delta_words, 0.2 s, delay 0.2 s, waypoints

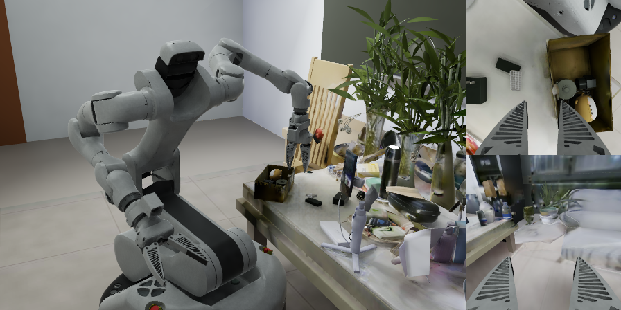R -121 672 997, 62 38 -69, -75 0 -67, 119. L 274 733 1850, 0 100 1, -89 0 45, 61. Base. Camera 846, 0 34 94, 100 0 0

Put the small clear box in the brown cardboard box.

R right 0 L right 30 near 30 cw 2 open 1 B500500500
